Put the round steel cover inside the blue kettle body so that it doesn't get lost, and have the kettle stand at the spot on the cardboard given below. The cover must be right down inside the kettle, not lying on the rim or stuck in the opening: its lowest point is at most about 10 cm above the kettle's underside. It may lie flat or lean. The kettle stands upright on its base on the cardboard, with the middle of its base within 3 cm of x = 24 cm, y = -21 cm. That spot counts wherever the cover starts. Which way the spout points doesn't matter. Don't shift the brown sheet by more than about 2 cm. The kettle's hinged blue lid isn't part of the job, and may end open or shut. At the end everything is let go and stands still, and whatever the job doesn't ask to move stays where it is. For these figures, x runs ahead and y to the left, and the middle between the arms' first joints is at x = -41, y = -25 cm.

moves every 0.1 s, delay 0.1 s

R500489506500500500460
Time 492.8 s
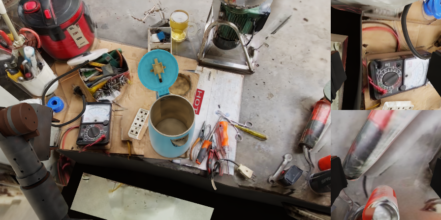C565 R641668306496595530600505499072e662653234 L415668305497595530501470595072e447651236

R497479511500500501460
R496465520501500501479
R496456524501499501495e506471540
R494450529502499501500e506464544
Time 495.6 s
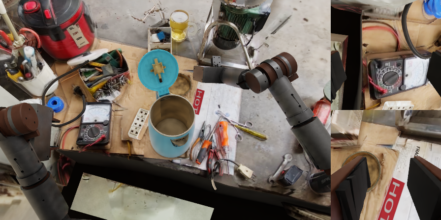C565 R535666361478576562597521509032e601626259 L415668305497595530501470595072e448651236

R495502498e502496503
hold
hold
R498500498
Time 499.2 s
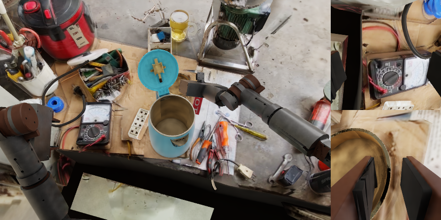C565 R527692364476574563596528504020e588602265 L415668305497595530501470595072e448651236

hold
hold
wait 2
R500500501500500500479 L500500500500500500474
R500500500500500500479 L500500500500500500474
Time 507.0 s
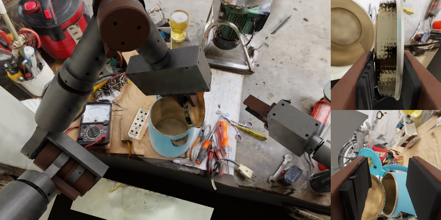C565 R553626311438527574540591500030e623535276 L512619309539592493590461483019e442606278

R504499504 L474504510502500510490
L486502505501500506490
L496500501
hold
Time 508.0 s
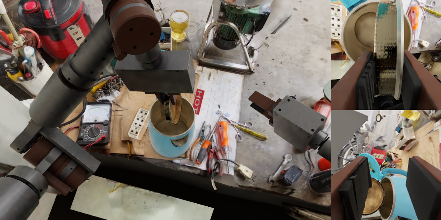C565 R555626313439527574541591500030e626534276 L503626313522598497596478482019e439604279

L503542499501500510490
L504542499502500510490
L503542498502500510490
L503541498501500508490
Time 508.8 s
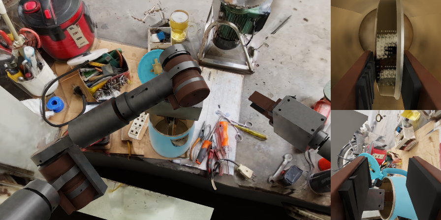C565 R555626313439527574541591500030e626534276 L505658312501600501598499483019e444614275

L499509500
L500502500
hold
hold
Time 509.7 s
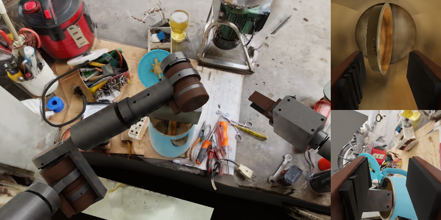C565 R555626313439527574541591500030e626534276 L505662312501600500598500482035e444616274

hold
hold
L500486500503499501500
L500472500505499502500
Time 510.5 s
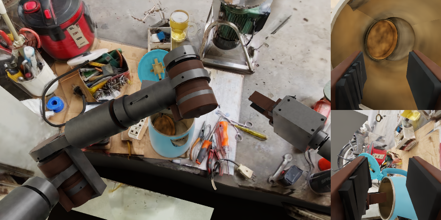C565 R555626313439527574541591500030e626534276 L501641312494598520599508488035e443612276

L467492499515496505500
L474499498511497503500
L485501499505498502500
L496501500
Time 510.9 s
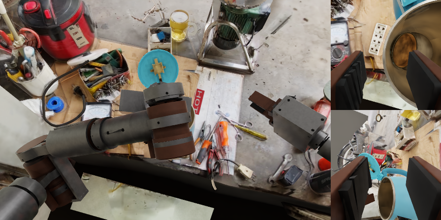C565 R555626313439527574541591500030e626534276 L490639312488593535599515495035e436614276

hold
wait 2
L499510502
L499520503
L497528504
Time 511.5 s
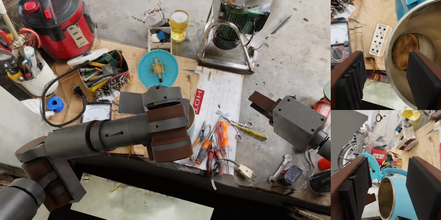C565 R555626313439527574541591500030e626534276 L490641312488593535599515495035e435616276

L497531505
L497527504e497521488
L497522503e500520487
L499512501
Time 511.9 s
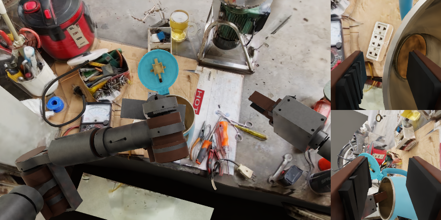C565 R555626313439527574541591500030e626534276 L489654315487593535599515496035e432622272

L499503500
hold
hold
L500500500500500500465
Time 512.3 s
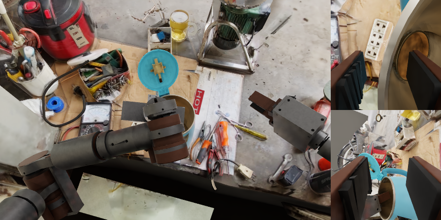C565 R555626313439527574541591500030e626534276 L488655314487593535599515496035e432624271

L500500500500500500465
L500500500500500500486
L500500500500499499494
L500500500500499499494
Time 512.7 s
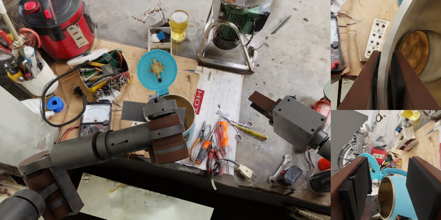C565 R555626313439527574541591500030e626534276 L489655314488593535599515495007e433624271

L500500500500500500494
L501491503
L503482506
L508475517501502500494
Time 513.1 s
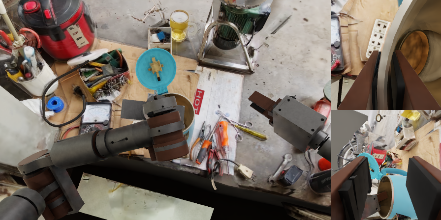C565 R555626313439527574541591500030e626534276 L488653315487593534599516495007e433622272

L512472526501503500494
L514478536500504499494e516477509
L517487541500507499494e517478508
L519494542500507500494
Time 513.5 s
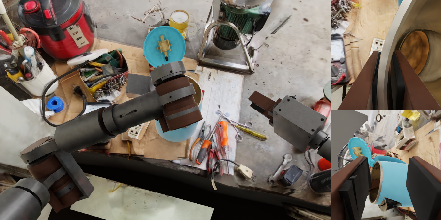C565 R555626313439527574541591500030e626534276 L494644330490593535598515488006e440612277

L518496543500507500494
L517501542500506500494
L518505541501506500494
L515512532501505500494
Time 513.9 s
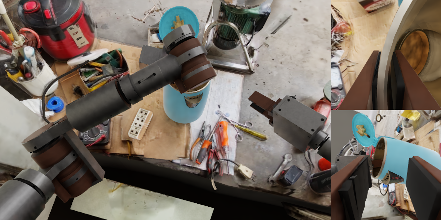C565 R555626313439527574541591500030e626534276 L501645346493593536597515479006e445603279

L510518525500503500494
L506519515
L505516508
L503512504
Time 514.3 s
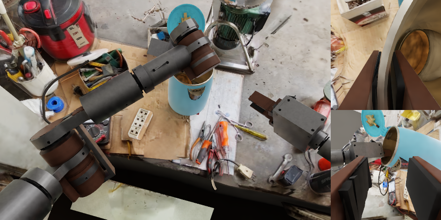C565 R555626313439527574541591500030e626534276 L505652355495593537596515476006e451599279

L501508502
L501504501
hold
hold
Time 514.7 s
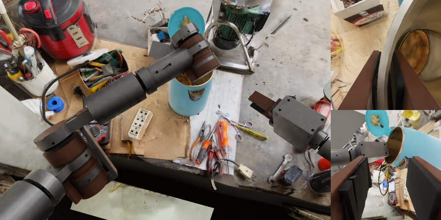C565 R555626313439527574541591500030e626534276 L506655356494593537596515476006e453599278

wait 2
L500500500500501500530
L500500500500500500530
L500500500500500500517
hold
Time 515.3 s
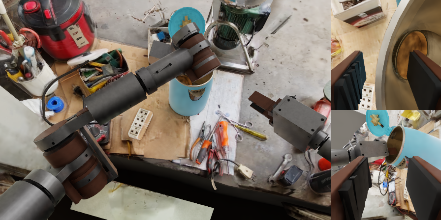C565 R555626313439527574541591500030e626534276 L506654356495593537596515475036e453599278

hold
hold
L500487498
L500474495
L502458494
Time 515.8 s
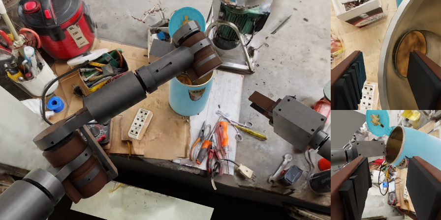C565 R555626313439527574541591500030e626534276 L506651355495593537596515475036e453597279

L501449493
L502449494
L502454495
L502463496
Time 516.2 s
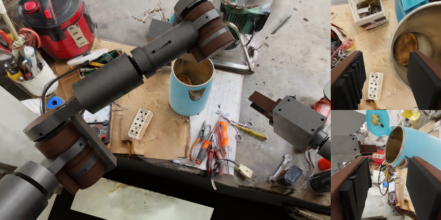C565 R555626313439527574541591500030e626534276 L506631352495593537596516475036e453589280

L501471497
L501485498e506495499
L501496500e505501498
hold
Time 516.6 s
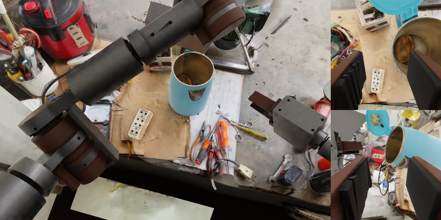C565 R555626313439527574541591500030e626534276 L507621351495592538596515476036e454584281

hold
hold
hold
hold
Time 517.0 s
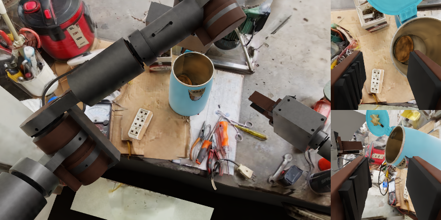C565 R555626313439527574541591500030e626534276 L507621351495592538596515476036e454584281

hold
hold
hold
hold
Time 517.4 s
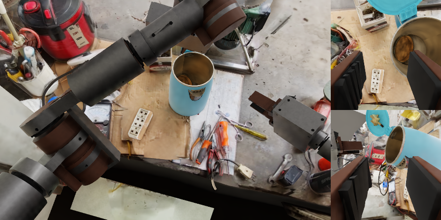C565 R555626313439527574541591500030e626534276 L507621351495592538596515476036e454584281

hold
hold
hold
hold
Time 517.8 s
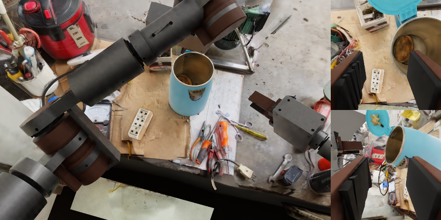C565 R555626313439527574541591500030e626534276 L507621351495592538596515476036e454584281

done
